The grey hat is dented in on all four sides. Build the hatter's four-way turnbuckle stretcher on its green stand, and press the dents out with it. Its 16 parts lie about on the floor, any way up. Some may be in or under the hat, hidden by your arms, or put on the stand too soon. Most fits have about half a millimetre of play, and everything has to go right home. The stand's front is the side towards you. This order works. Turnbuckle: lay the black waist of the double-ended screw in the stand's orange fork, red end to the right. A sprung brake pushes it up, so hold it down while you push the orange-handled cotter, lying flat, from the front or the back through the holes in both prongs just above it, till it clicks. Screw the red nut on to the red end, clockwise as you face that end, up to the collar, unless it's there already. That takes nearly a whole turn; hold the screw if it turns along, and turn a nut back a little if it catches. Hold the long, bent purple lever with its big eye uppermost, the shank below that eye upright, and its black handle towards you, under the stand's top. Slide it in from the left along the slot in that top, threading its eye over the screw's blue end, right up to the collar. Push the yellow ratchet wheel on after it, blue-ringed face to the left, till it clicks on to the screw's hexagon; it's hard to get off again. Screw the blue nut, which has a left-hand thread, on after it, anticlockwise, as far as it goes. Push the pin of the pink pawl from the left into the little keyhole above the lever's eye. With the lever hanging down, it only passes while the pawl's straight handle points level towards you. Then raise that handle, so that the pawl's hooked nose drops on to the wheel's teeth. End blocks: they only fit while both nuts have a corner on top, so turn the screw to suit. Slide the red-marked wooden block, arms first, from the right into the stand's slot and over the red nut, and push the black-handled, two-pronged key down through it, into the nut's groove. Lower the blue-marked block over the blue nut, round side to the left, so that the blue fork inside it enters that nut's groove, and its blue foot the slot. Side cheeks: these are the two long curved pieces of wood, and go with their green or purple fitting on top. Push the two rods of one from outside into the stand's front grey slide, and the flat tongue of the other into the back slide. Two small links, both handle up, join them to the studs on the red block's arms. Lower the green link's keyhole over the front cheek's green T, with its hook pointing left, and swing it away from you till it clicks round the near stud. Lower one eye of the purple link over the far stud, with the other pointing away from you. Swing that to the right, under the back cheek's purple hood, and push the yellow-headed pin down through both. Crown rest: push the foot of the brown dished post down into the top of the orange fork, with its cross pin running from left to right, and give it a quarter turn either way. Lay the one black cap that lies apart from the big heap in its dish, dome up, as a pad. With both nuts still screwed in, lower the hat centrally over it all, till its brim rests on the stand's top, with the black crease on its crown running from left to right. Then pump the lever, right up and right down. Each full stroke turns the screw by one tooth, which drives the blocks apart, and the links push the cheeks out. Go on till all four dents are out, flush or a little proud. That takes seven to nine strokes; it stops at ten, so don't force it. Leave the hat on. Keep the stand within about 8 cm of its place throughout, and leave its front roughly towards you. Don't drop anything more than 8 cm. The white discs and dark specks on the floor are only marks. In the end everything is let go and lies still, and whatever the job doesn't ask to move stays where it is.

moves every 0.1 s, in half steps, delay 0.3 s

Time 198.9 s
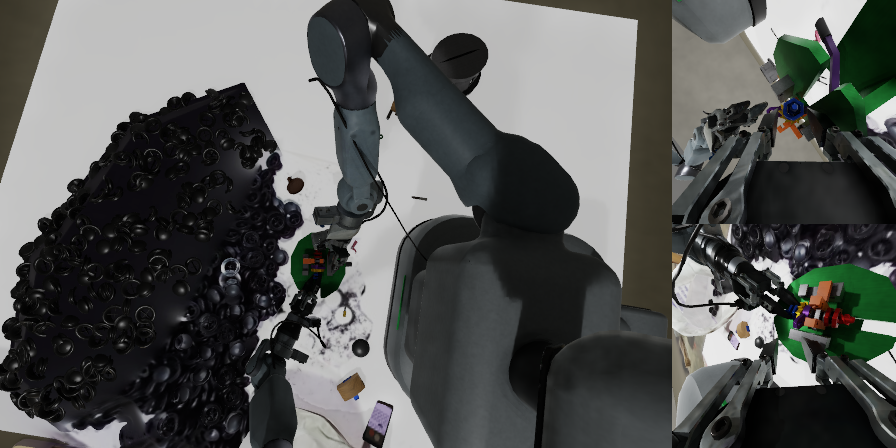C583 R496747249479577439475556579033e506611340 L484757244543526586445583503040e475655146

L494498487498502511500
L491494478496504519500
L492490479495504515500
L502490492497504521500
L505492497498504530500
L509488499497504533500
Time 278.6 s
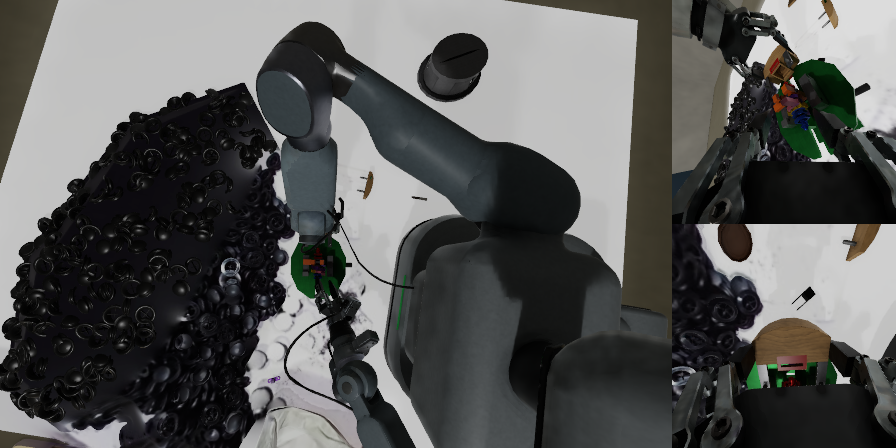C583 R486759279500600500600500498084e489601317 L489746242470556577564572472056e554675109

R500500496
R500500496
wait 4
R502500492
R499502484
R500502481
R501502483
R502502477
R502502473
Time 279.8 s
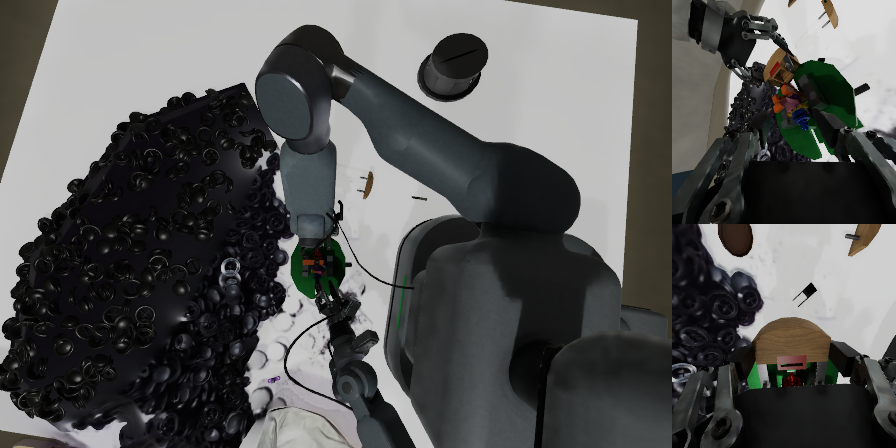C583 R485759277500600500600500498084e488601316 L489746242470556577564572472056e554675109

R503502475
R504502476
R505502485
R505502485
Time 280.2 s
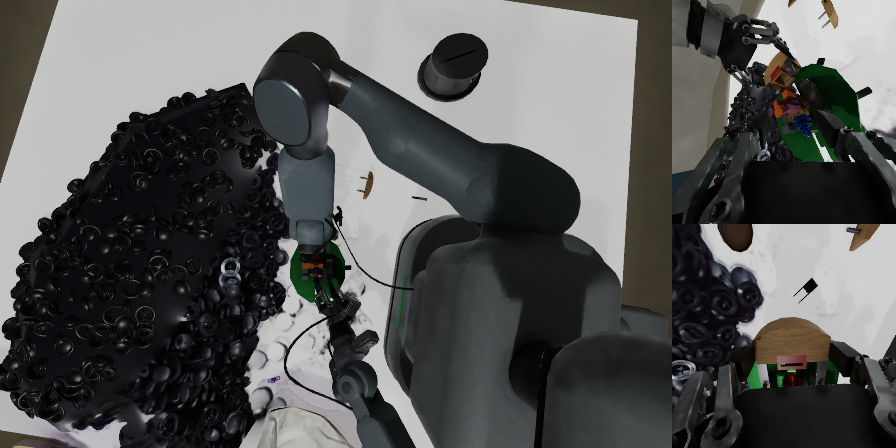C583 R485759274500600500600500498084e487602314 L489746242470556577564572472056e554675109

R505502485
R505502482
R504502481
R504502481
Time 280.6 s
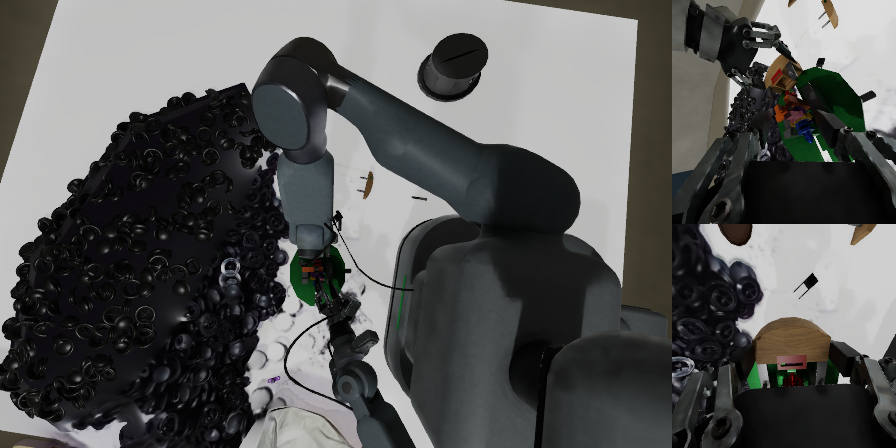C583 R485759272500600500600500498084e487603313 L489746242470556577564572472056e554675109

R504502483
R504502488
R505502492
R504502495
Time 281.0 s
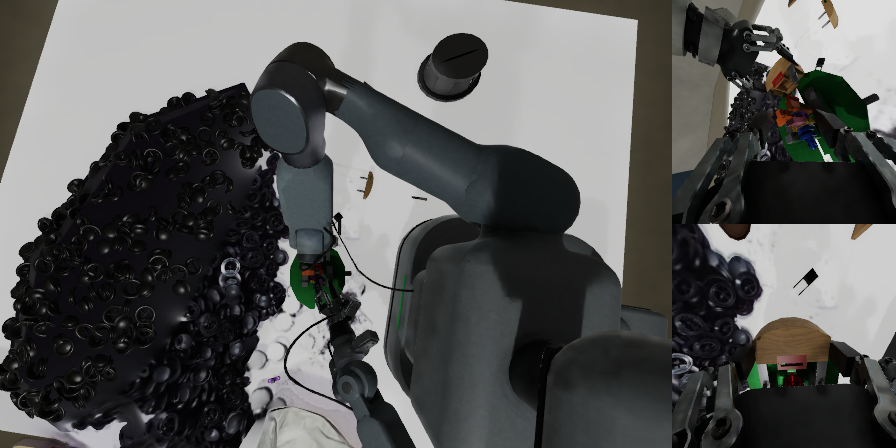C583 R485759269500600500600500498084e486604312 L489746242470556577564572472056e554675109

R504502495
R504502495
R504502495
R504502495
R504502495
R504502495
R504502495
R504502495
R504502495
R504502495
R496504498497496499490
R488506500494492499490
R490504499496494500490
R496502505
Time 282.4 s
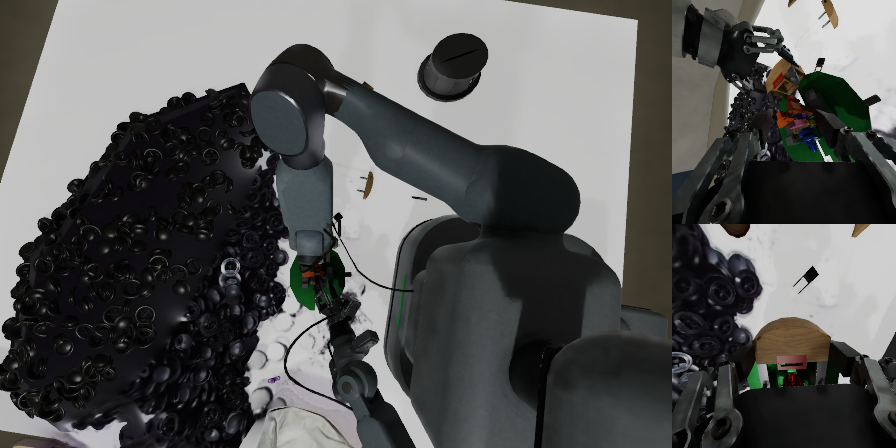C583 R484759268500600500600500498084e486604312 L489746242470556577564572472056e554675109

R498504508
R500504507
R502504506
R503502508e505508511
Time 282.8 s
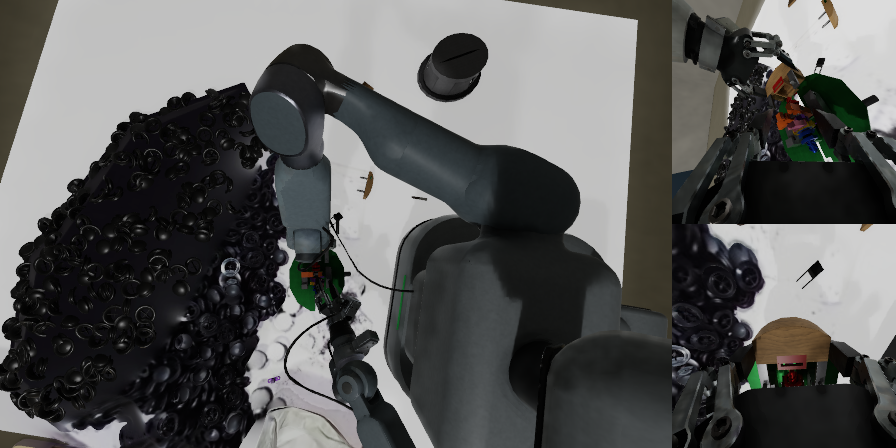C583 R483759267500600497600500501084e486604312 L489746242470556577564572472056e554675109

R503500508e505506511
R502498506
R500500507
R497500507
R497502507
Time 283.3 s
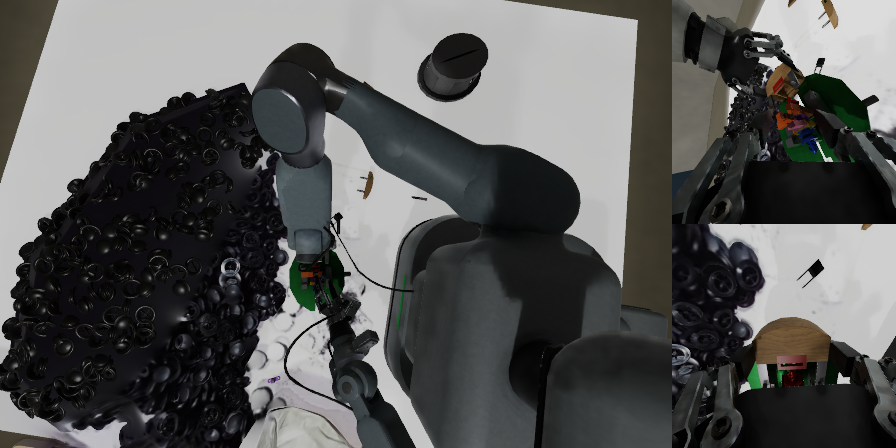C583 R483759266499600497600501502084e486605312 L489746242470556577564572472056e554675109

R499504506
R500504504
R502504506
R502502506
R503500505
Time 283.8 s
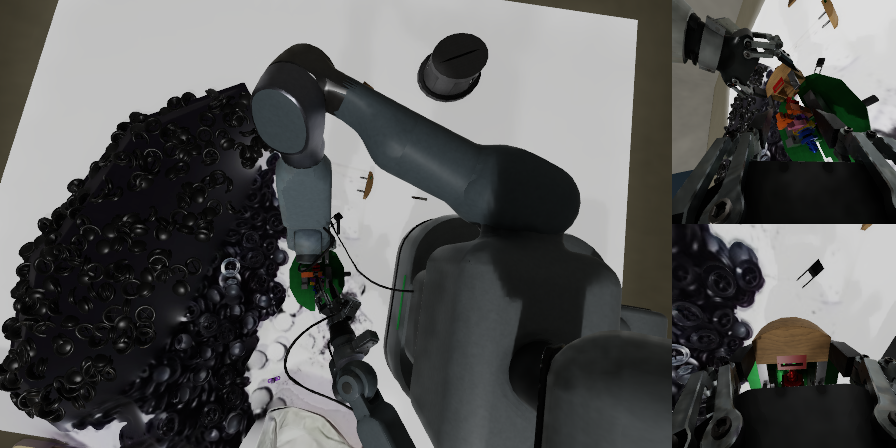C583 R483759266500600497600500502084e486605312 L489746242470556577564572472056e554675109

R500500504
R499498506
R499500506
R500502504
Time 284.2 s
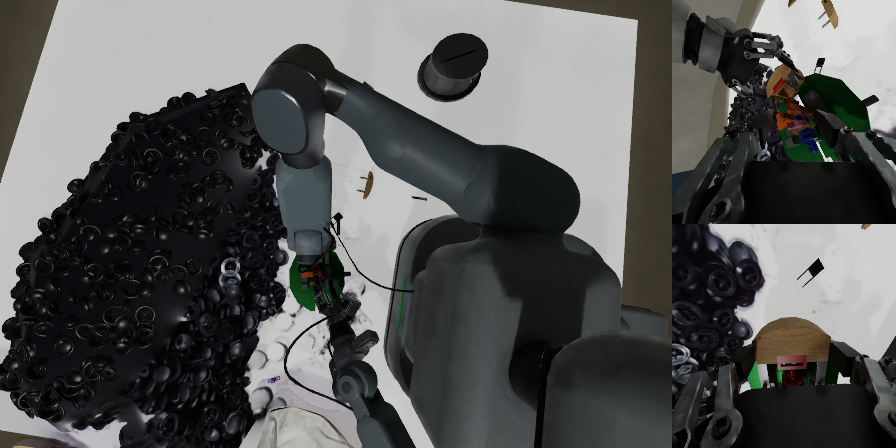C583 R483759266499600497600501501084e486605312 L489746242470556577564572472056e554675109

R500502504
R500502504
R500502504
R500502504
R500502504
R500502504
R500502504
R500502504
R500502504
R500500504
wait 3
R498500501500496500490
R499498498499492498490
R496498498
R494498499
R497502499
R499504498
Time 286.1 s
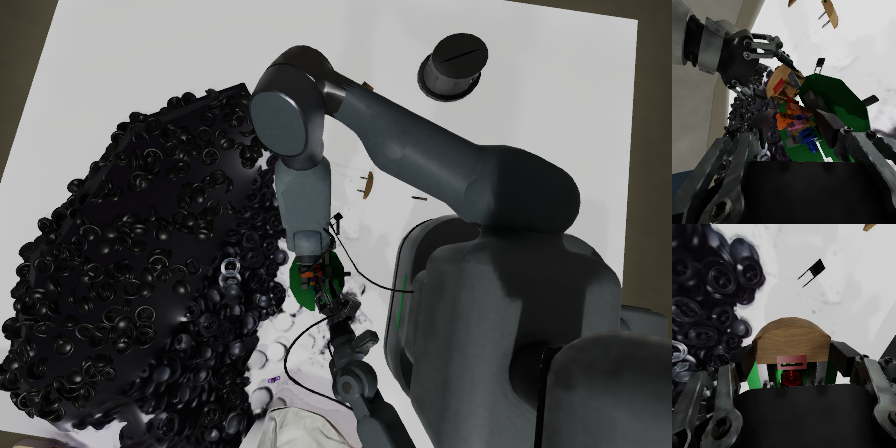C583 R483759266500600497600500505084e486604311 L489746242470556577564572472056e554675109

R502502499
R503500498e505506511
R503496498e505504511
R502494496
R498496497
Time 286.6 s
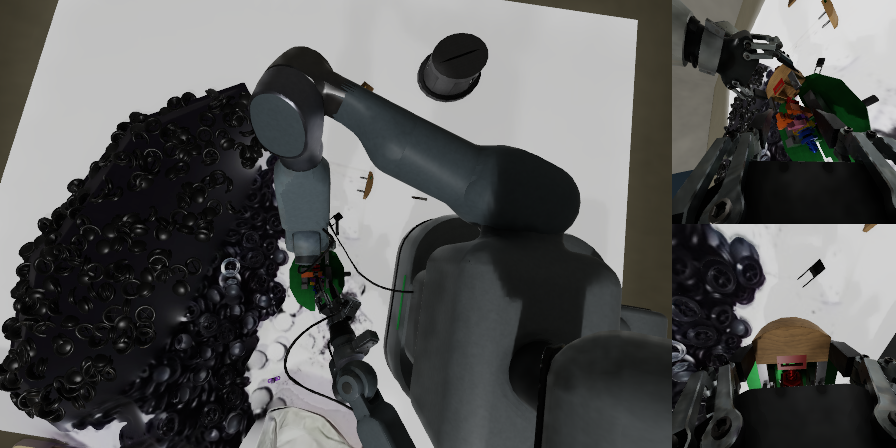C583 R483759265501600497600500505084e486604311 L489746242470556577564572472056e554675109

R495496496
R497500495
R497502495
R500502493
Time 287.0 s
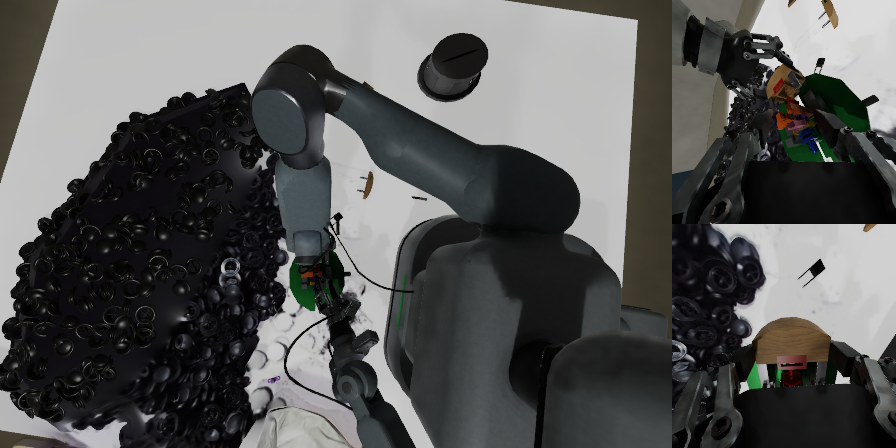C583 R483759265500600497600500505084e486605312 L489746242470556577564572472056e554675109

R502502496
R504500495
R504496495
R501496494
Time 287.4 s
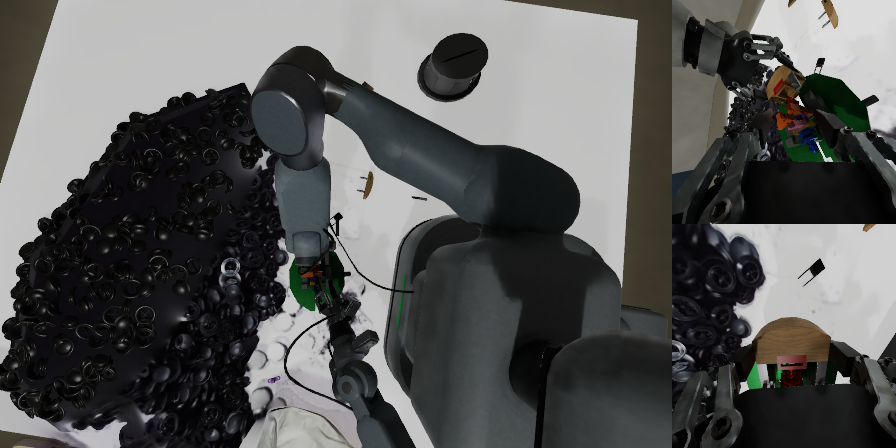C583 R483759265501600497600500505084e486605312 L489746242470556577564572472056e554675109

R498494497
R500498496
R500500496
hold
